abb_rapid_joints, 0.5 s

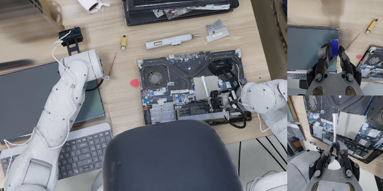R joints -104 -37 91 -122 -16 15 68, 282 -234 88, 19 47 -86, 13 -88 -45, 8. L joints 52 -77 -52 -85 70 41 -87, 471 133 73, 28 3 -96, 12 -99 0, 19. Camera 158 8 1216, 16 -3 -99, -19 -98 0
T_ROB_R: MoveAbsJ [-103.6,-37.3,90.6,-121.8,-15.9,15.0,67.9], vmax, fine, tool0;
T_ROB_R: g_MoveTo 7.8;
T_ROB_L: MoveAbsJ [52.1,-77.3,-52.2,-85.2,70.0,41.3,-87.4], vmax, fine, tool0;
T_ROB_L: g_MoveTo 19.1;

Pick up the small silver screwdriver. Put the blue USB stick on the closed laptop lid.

T_ROB_R: MoveAbsJ [-82.0,-55.9,73.5,-108.0,-10.9,11.5,65.6], vmax, fine, tool0;
T_ROB_R: g_MoveTo 0.0;
T_ROB_L: MoveAbsJ [55.9,-69.0,-54.6,-89.1,61.6,34.8,-83.3], vmax, fine, tool0;
T_ROB_L: g_MoveTo 6.6;
